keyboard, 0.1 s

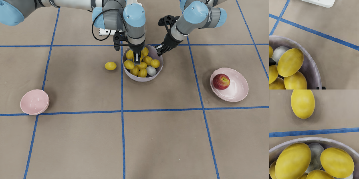R 51 739 522, 10 99 11, 1 -11 99, 53. L 167 734 548, -26 96 10, 87 19 45, 6. Camera 802, 4 91 42, 100 -5 0

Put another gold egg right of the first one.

R> a1 r7 s1 x40 L> x6
